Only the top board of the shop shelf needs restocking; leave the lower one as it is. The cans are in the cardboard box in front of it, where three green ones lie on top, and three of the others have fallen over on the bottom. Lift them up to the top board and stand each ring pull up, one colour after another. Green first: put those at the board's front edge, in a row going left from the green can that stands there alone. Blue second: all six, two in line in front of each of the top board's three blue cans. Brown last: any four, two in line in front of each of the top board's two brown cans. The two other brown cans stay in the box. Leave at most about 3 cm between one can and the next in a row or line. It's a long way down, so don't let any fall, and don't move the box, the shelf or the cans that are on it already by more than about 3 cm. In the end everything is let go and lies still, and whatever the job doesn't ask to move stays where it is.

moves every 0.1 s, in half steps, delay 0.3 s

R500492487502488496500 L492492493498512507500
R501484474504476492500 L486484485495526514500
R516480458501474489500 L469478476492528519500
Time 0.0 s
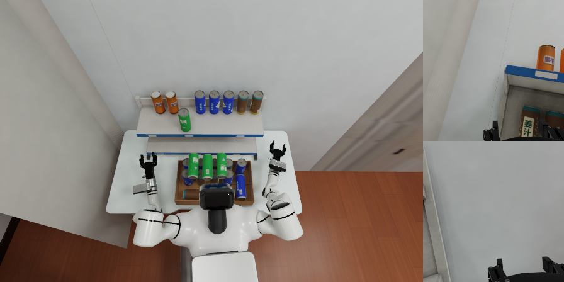C559 R606802428528500596595516472062e577758319 L409784399480473594596476513062e429758299

R515474453501472489500 L472474476491530522500
R514472446497470490500 L472472474489530521500
R514468446496470488500 L475468474489528521500
R512464443495470486500 L478468471486530521500
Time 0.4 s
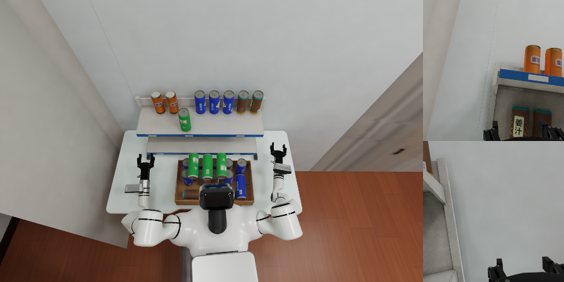C559 R604798423511497599599512490062e587758310 L408781397500476597599484496062e418754295

R509462443493472488500 L478466471484530522500
R505458441491472489500 L478462471484528522500
R504458439490470487500 L481462469483526523500
R502454438489470486500 L486462468483526523500
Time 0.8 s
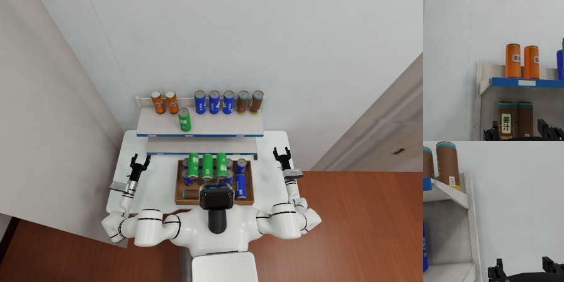C559 R604791413488499599599506512062e603751298 L405775391524486596597496475062e402742290

R500452437488472484500 L486460468480526523500
R496450435486472485500 L488456469480524523500
R493450435485472487500 L490454467481524525500
R490448435483474485500 L492456466478524524500
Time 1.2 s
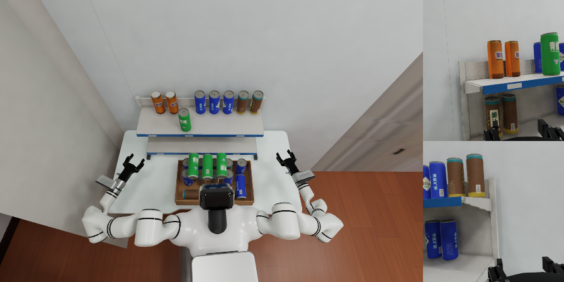C559 R602782400467508594594501533062e617737289 L403768385544503590590504456062e391725288

R489448433482474483500 L494452466478522524500
R488450431481474485500 L497450467479522526500
R486448433481474485500 L499452463478520527500
R483448435479476483500 L499450463479520529500
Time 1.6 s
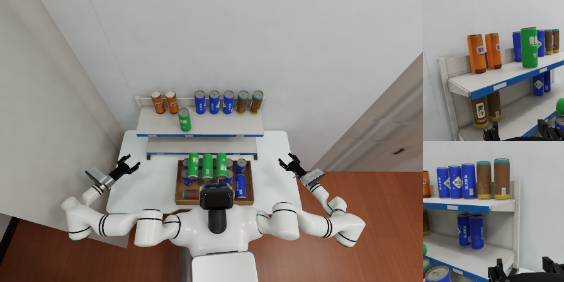C559 R599771387450521584586498551062e625716284 L402759378556523579580509441062e386704288

R481448436478478481500 L498450461479518529500
R478450436478478481500 L502448460479518529500
R478452436479478483500 L504448459476516528500
R491472462487486490500 L502466476486510518500
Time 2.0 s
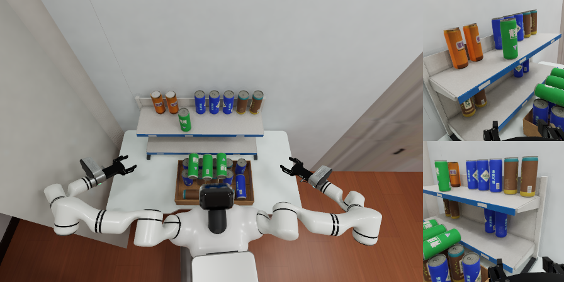C559 R595760374440537570575498566062e627692284 L402750371560546565569511429062e387684289

R500492487495496496500 L498486494499504508500
hold
hold
hold
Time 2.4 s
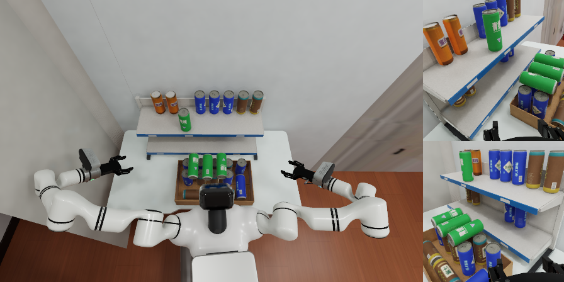C559 R592752365435549558567500574062e622675286 L403742365558561554561512422062e392670290

hold
L519512511486496498500
L535522523470494498500
L548522533469496499500
L554524537470496500500
L560526532468494502500
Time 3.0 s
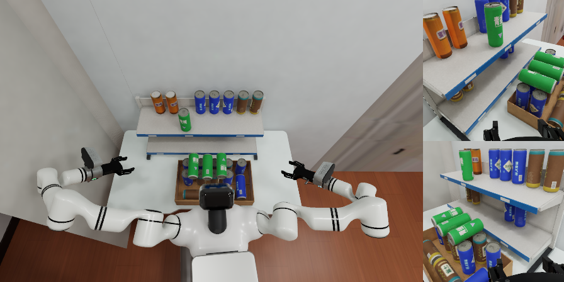C559 R592752364436550558567500574062e622675287 L404745365557565550564504423062e392669291

L561524534470494503500
L562524531472494504500
L563526530475492504500
L565526526476492505500
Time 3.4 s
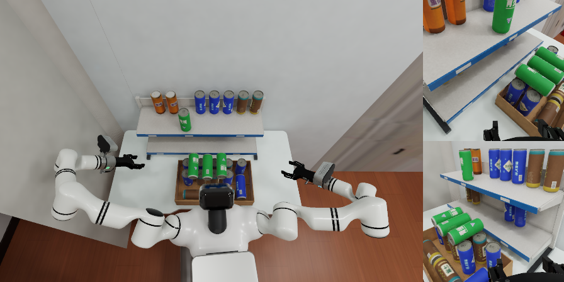C559 R592752364436550558567500574062e622675287 L414751371554576536570484430062e393669298

L565524526476492505500
L567524524478490507500
L568524523479490509500
L570522519479490509500e519520554
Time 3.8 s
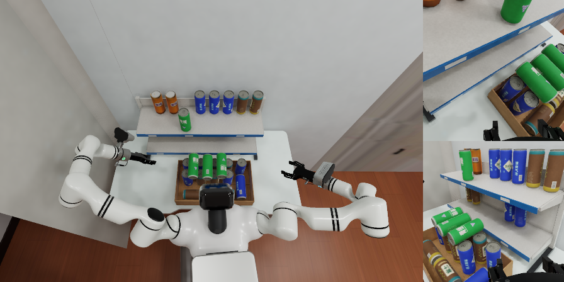C559 R592752364436550558567500574062e622675287 L425757376548584524577473442062e395670307

L570524519482490509500e520524555
L563534507480488510500
L566530510481488512500
L573522512486488511500
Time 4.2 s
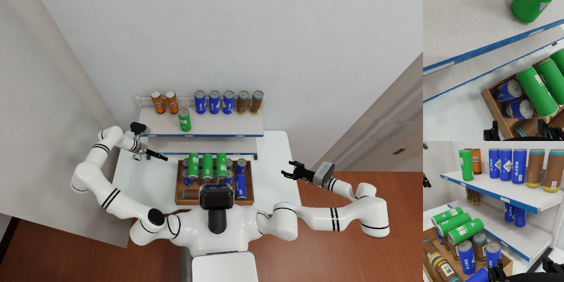C559 R592752364436550558567500574062e622675287 L438761381541590515585469457062e400671318

L571524511487486513500e540520555
L570524506487486513500e540524552
L563532500485486514500
L560526502490486513500
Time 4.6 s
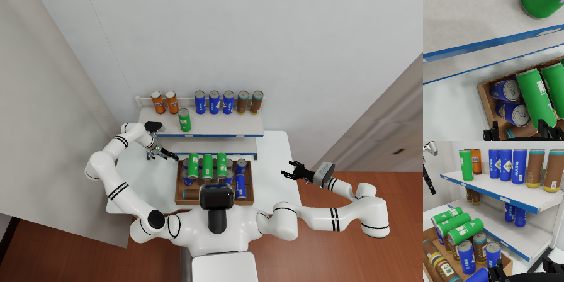C559 R592752364436550558567500574062e622675287 L451767383532594507592471473062e407673329

L555520503493490510500
L545516503496492508500e536522530
L527508502499496506500e513524517
L515514496496496505500
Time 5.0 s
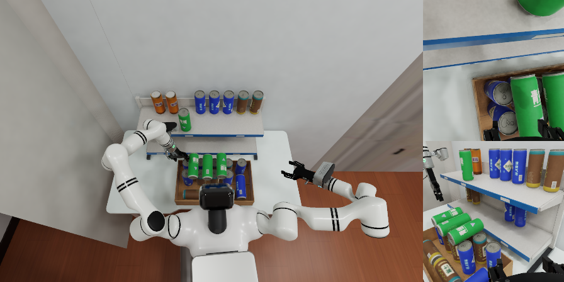C559 R592752364436550558567500574062e622675287 L462773383523597502597478488062e416676338

L515514496495494506500
L521510501496496505500
L520506503498496504500
L516506501498496504500
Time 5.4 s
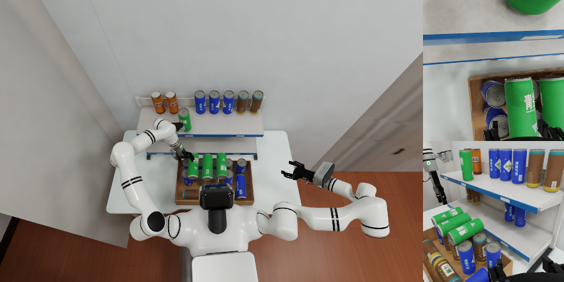C559 R592752364436550558567500574062e622675287 L468775383519598501598482494062e421679342

L514506502500496503500e510518510
L514506502500496503500e510520510
L508512497496496505500
L506506498
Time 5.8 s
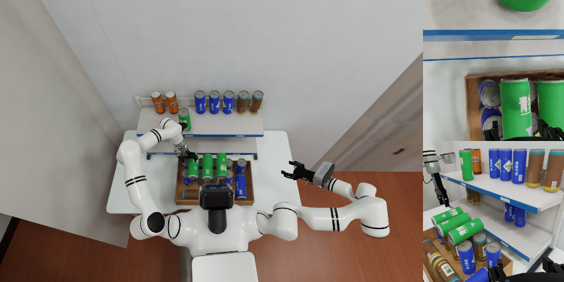C559 R592752364436550558567500574062e622675287 L472776384516599500599484498062e425680344

L504500502
hold
hold
hold
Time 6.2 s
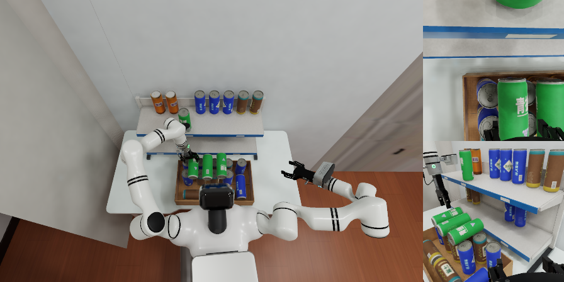C559 R592752364436550558567500574062e622675287 L473777384514599499599486501062e427683346

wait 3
L506524501503500500500
L508542501
L508540494
L505532496
L503530498
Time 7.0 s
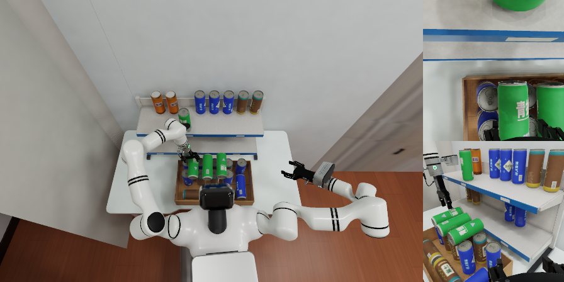C559 R592752364436550558567500574062e622675287 L474780384514599501599486501062e428683346

L503528498
L504522499e495526504
L503518500e494526502
L498520497
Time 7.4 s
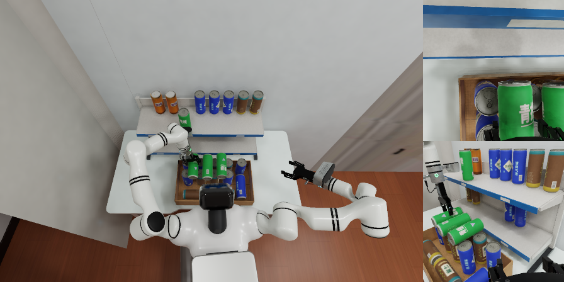C559 R592752364436550558567500574062e622675287 L475786384514599501599486500062e428687347

L500518497
L502516499
L500512500
L500506500
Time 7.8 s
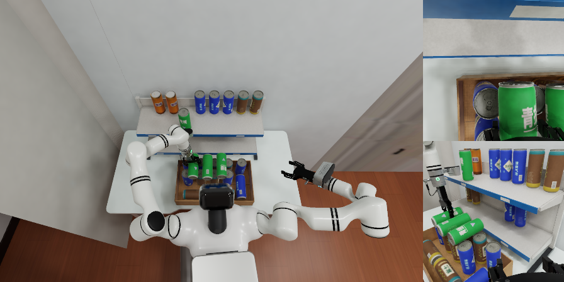C559 R592752364436550558567500574062e622675287 L475790384514599501599486500062e428691348

hold
hold
hold
L499502498500498500460
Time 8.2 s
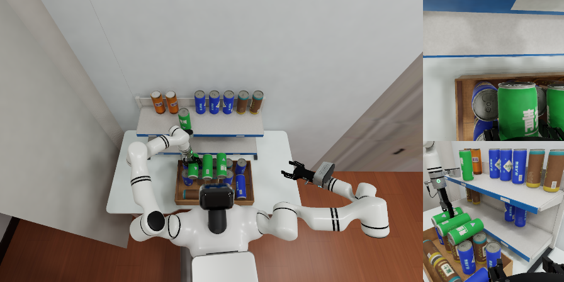C559 R592752364436550558567500574062e622675287 L476791384514599501599486500062e429692348

L500502500500500500460
L502500499500500500460
L502500499500500500460
L502500499500500500460
L502478499
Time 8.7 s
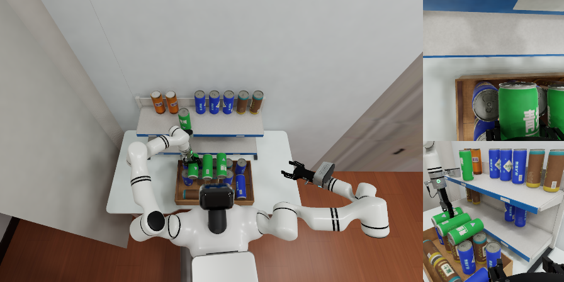C559 R592752364436550558567500574062e622675287 L475791384514599501599486500057e428692348

L502454499
L494430505514504495490
L483420508528506491490
L466426511534506492490
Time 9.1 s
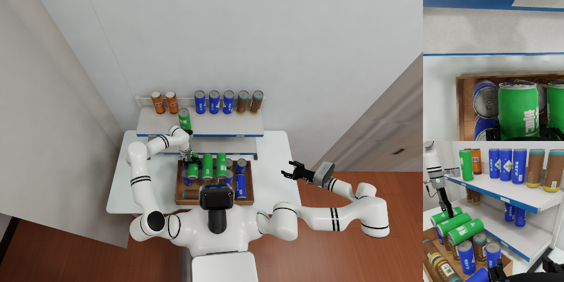C559 R592752364436550558567500574062e622675287 L475789383513599500599487500057e427690347

L459434516537508492490
L459440519538506491490
L457442523538504491490
L455442530540502492490
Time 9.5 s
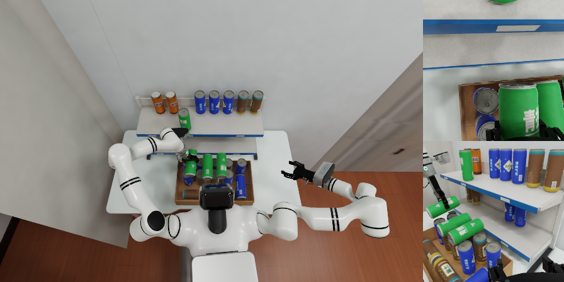C559 R592752364436550558567500574062e622675287 L473776383520597516598482491057e416680339

L454442533540500492490
L455442537541502494490
L453440541541500494490
L456438544540502492490
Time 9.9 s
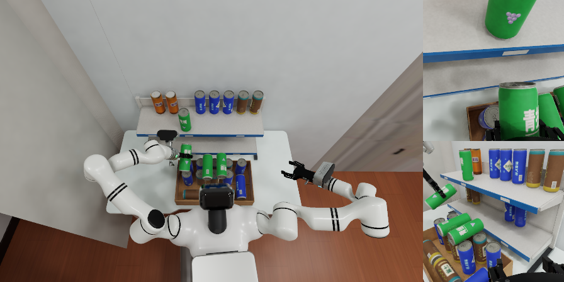C559 R592752364436550558567500574062e622675287 L466765386527588540596479482057e404673324

L457436546538504494490
L460434543535506490490
L464432542535510490490
L464430545534510489490
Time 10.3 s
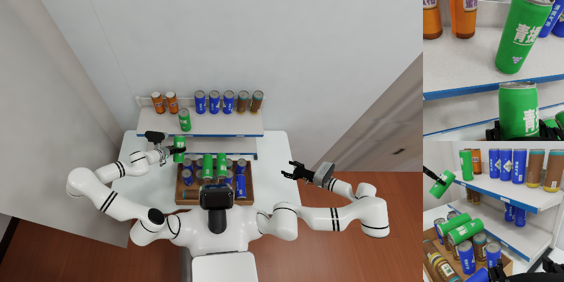C559 R592752364436550558567500574062e622675287 L458754394533571562594479474057e397669311

L466436544534510489490
L473440544535508490490e475544481
L476454538533508487490
L480474536531502488490
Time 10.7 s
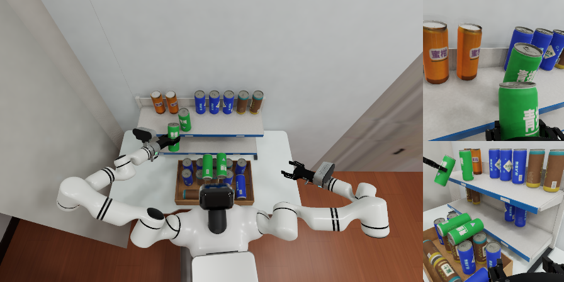C559 R592752364436550558567500574062e622675287 L453739403544551574590480461057e393671302

L490474540538500494490
L494498535531496488490
L490512533527492492490e494636495
L501506522518494494490
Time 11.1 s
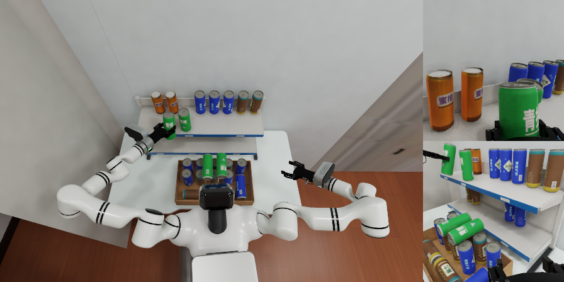C559 R592752364436550558567500574062e622675287 L449729412550527582586490451057e388684299

L503504518511494491490
L501500517512494496490
L502502516510496497490
L501502514509496495490
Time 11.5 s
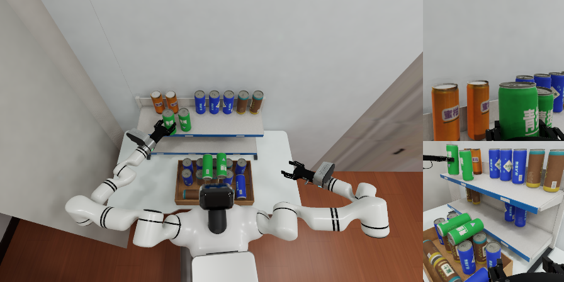C559 R592752364436550558567500574062e622675287 L448730418547511587588496453057e387707298

L501496517510496497490
L502494516510496497490
L501494514509496498490
L502492506506498498490
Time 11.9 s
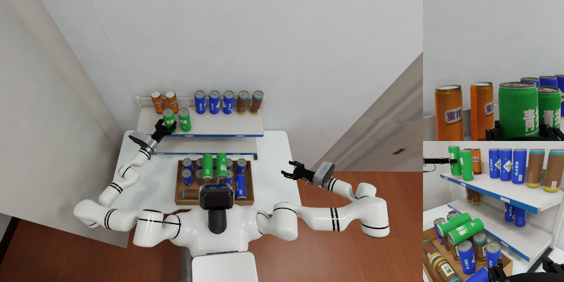C559 R592752364436550558567500574062e622675287 L448732421544505589590498456057e389718299

L500494503
L498490501
L498490501
L500490503
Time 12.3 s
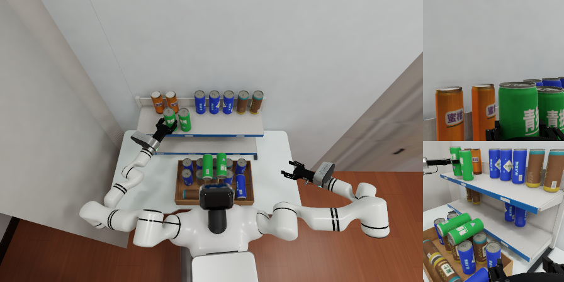C559 R592752364436550558567500574062e622675287 L449733422543501590590499457057e391724299

L500490503
L500492503
L500494500
L500496500
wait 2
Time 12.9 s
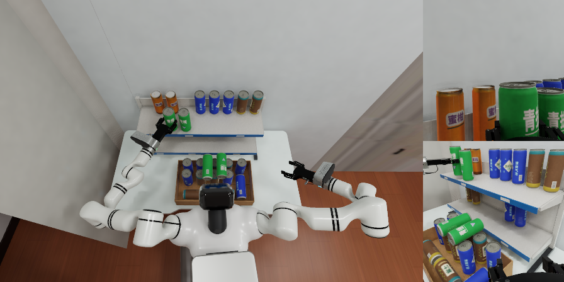C559 R592752364436550558567500574062e622675287 L449732423543500591591500457057e391724299

hold
L499506506
L500512510
L498514514
L501510512
L500506507
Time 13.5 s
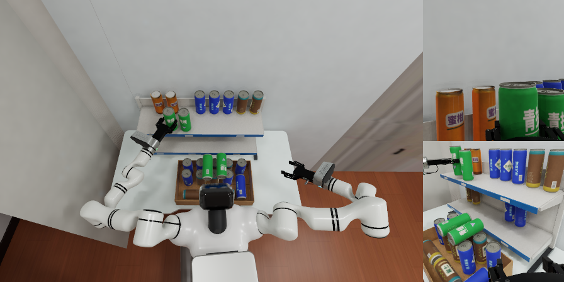C559 R592752364436550558567500574062e622675287 L449732423543500590590500457057e392724300

L501508504
L501512504
L501514504
L500508503
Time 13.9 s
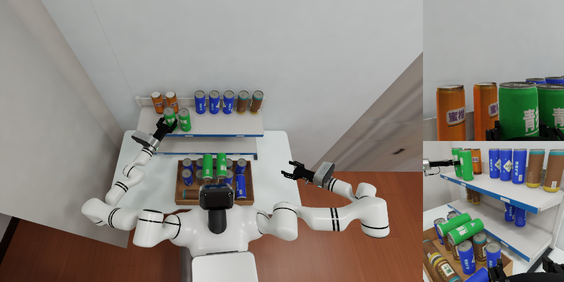C559 R592752364436550558567500574062e622675287 L449734425543500590590500457057e392724302

hold
hold
hold
L500502500500500500514
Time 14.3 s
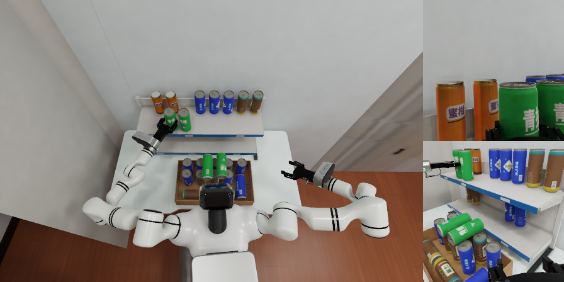C559 R592752364436550558567500574062e622675287 L449736426543500590590500457057e392725302

L500502500500500500506
L500500500500500500505
L498508501
L498506501
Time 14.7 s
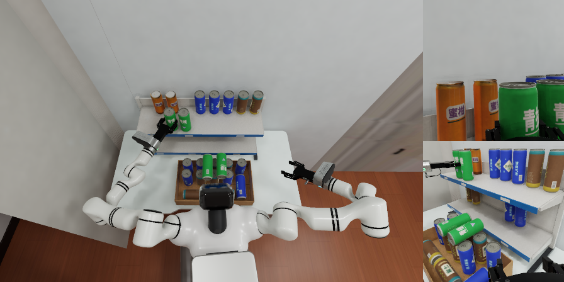C559 R592752364436550558567500574062e622675287 L449736426543499590590500457058e392725302

L499506498
L499504498
L494504489
L490502477
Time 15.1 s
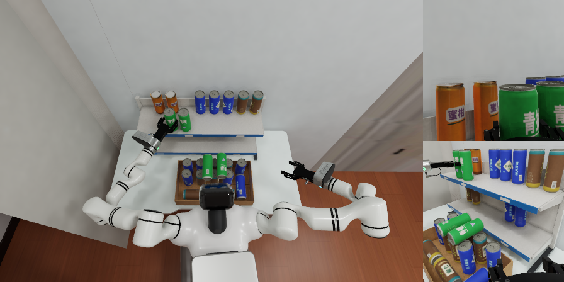C559 R592752364436550558567500574062e622675287 L449735426543499590590500457061e392725302

L480500460
L474500449
L476508445491498505500
L483512445484498505500
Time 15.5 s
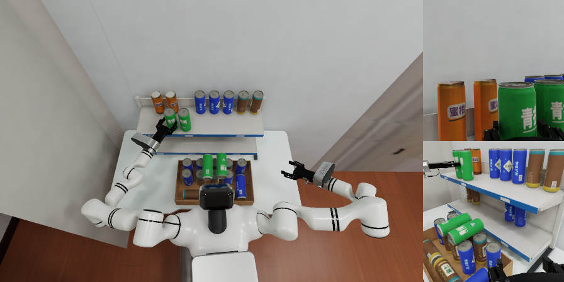C559 R592752364436550558567500574062e622675287 L448736423543499590590499457061e391724299

L503526455473502508500
L518540464465504510500e491468485
L530538470462504509500
L535542470460504508500
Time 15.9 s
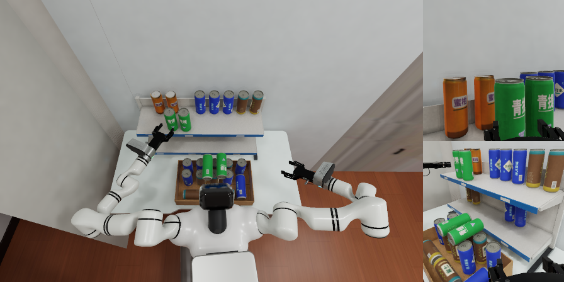C559 R592752364436550558567500574062e622675287 L445737412543508590590498457061e388719290

L541546471461506505500
L543538474462506506500
L544530479463504508500
L548528481465506507500e509478571
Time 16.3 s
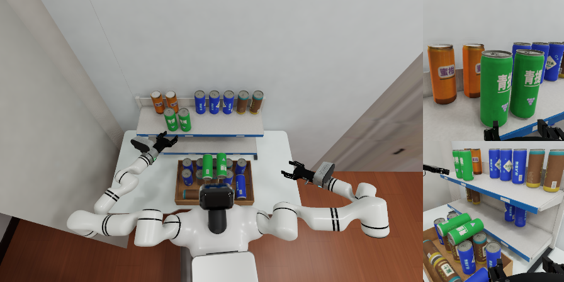C559 R592752364436550558567500574062e622675287 L450746406544535583590491457061e387715291

L549530482465504507500e515480579
L549530485464500505500
L552528485465500507500
L552526485465500507500
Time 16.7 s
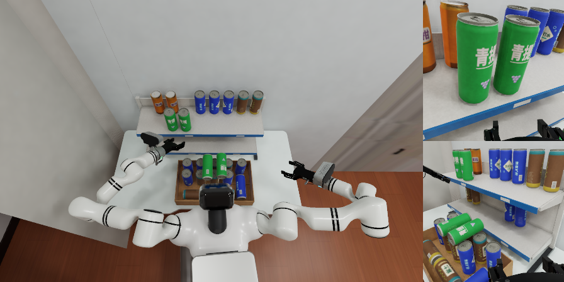C559 R592752364436550558567500574062e622675287 L459755401543558569589482459061e388710304

L556526485465498507500
L556526485465496507500
L558524481466494508500
L559524478466492508500
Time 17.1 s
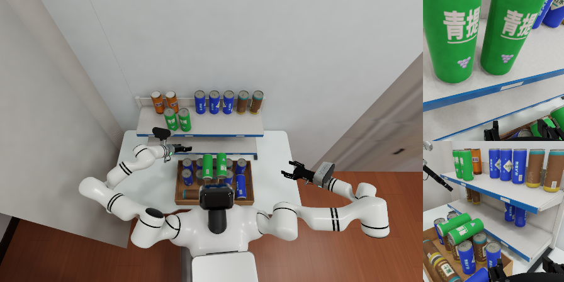C559 R592752364436550558567500574062e622675287 L467763397538577551591476467061e395705321

L562524473467494510500
L562524470466492511500
L558520468469492512500
L552516470475494509500
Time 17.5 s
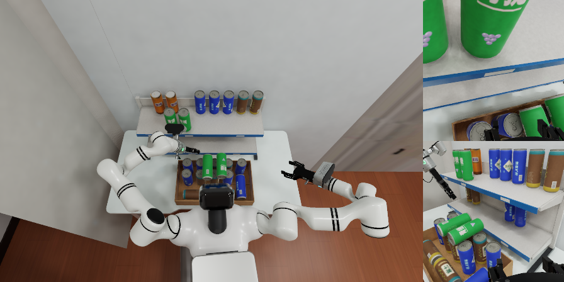C559 R592752364436550558567500574062e622675287 L477769393530590531595476480061e409702337

L543514474480496507500
L525508483490498503500
L519506485491498502500
L516508485488496504500
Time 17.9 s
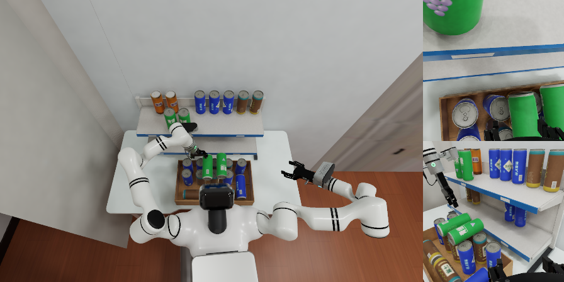C559 R592752364436550558567500574062e622675287 L486774388521597513598480491061e425700347

L521508484488496504500
L520506487492498503500
L516506488492498503500
L514506489492498503500
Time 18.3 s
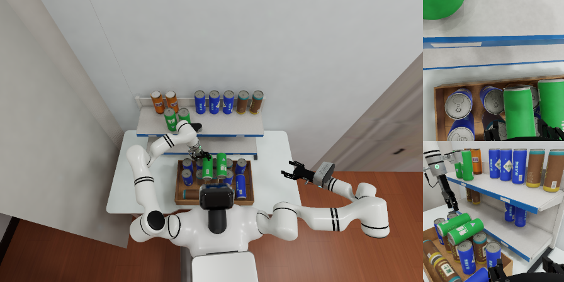C559 R592752364436550558567500574062e622675287 L490775385518598506598483496061e432700349

L514506489492498503500
L516504488492498503500
L510502493
L505500496
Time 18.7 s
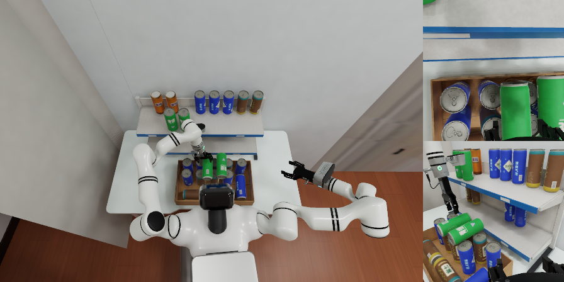C559 R592752364436550558567500574062e622675287 L492777383515599502599485499061e438700351

hold
hold
hold
L503524498
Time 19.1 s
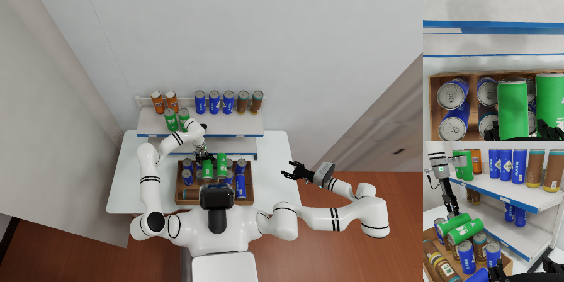C559 R592752364436550558567500574062e622675287 L493777382513599499599487500061e441700351

L506542498
L506540498
L504532499
L503530500
L503526500
L503520500
